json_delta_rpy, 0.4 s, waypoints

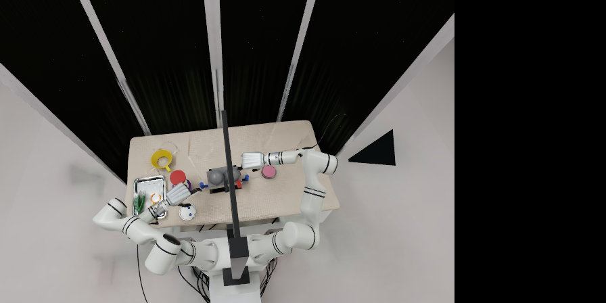R 384 -107 230, -11 19 -97, 4 98 19, 56, tips -19 82 130, -34 127 151, -43 76 115, -55 77 96, -72 81 90. L 283 164 185, -6 -71 -70, 45 -65 61, 90, tips 15 69 140, 28 143 154, 28 82 89, 43 83 79, 60 85 70. Camera -151 24 1340, 51 -3 -86, -9 -100 -2

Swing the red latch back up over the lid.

{"right": {"position": {"x": 14.6, "y": -23.2, "z": 34.7}, "rotation": {"roll": 4.7, "pitch": 2.1, "yaw": -1.5}, "grip": 0.97, "thumb": {"thumb_x": -3.6, "thumb_y": -16.1, "thumb_z": 11.9}, "index": {"index_x": 2.5, "index_y": 22.2, "index_z": -1.6}}, "left": {"position": {"x": -0.2, "y": -0.2, "z": -0.2}, "rotation": {"roll": 0.1, "pitch": 0.0, "yaw": -0.1}, "thumb": {"thumb_x": 0.0, "thumb_y": 0.1, "thumb_z": -0.1}}}
